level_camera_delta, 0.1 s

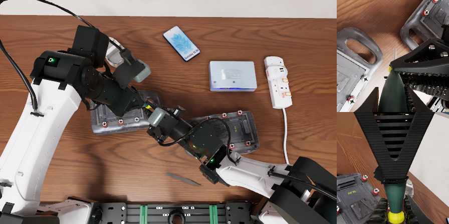R -46 590 221, -77 4 63, 56 -42 71, 14. L -74 559 222, 51 85 9, 65 -32 -69, 20. Camera 792, 1 94 33, 100 -1 0

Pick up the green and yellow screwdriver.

R500500500500500500486 L500500500500500500480
